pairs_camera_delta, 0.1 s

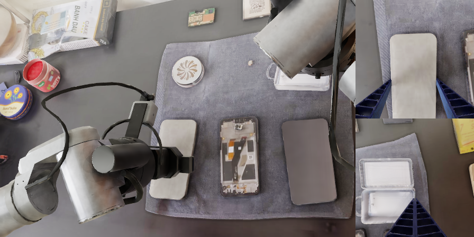R 273 -90 679, 42 0 91, 91 5 -42, 2. L -12 81 777, 41 -2 91, 91 2 -41, 83. Camera 709, -37 -35 -86

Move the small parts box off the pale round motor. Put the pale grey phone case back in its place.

R: position x=+3 y=+3 z=+7 rotation rx=+0.1 ry=-0.2 rz=-0.1 grip=-2 | L: position x=+0 y=-1 z=+0 rotation rx=-0.1 ry=-0.1 rz=-0.4 grip=+15
